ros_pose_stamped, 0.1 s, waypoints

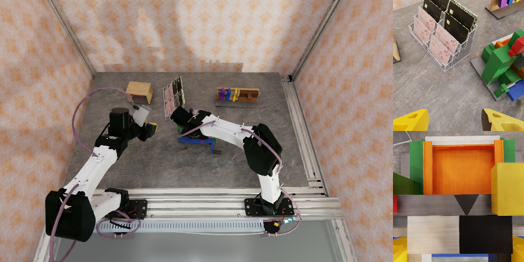R 317 -1 96, 44 -4 -90, -10 -100 0, 60. L 318 198 177, 69 -43 -58, -53 -85 -1, 44. Camera -164 10 953, 49 -1 -87, -1 -100 1
right_pose: {position: {x: 0.3171, y: -0.0008, z: 0.0964}, orientation: {x: 0.973, y: -0.048, z: 0.226, w: 0.011}}
right_gripper: {position: 0.0600}
left_pose: {position: {x: 0.3179, y: 0.1984, z: 0.1766}, orientation: {x: 0.854, y: -0.245, z: 0.443, w: 0.124}}
left_gripper: {position: 0.0445}

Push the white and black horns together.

right_pose: {position: {x: 0.3177, y: -0.0040, z: 0.0982}, orientation: {x: 0.972, y: -0.054, z: 0.231, w: 0.006}}
right_gripper: {position: 0.0578}
left_pose: {position: {x: 0.3187, y: 0.1993, z: 0.1772}, orientation: {x: 0.855, y: -0.242, z: 0.443, w: 0.119}}
left_gripper: {position: 0.0439}
